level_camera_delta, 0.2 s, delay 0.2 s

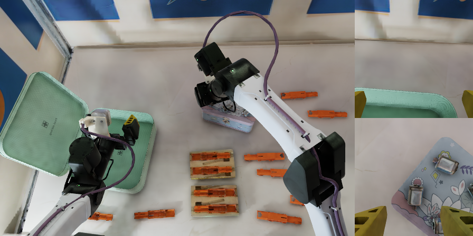R 36 721 444, -15 91 39, 95 3 31, 49. L -244 690 365, 17 22 96, 98 -11 -15, 93. Camera 856, -8 89 46, 100 10 0

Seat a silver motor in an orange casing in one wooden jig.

R498520508500513497501 L500500500
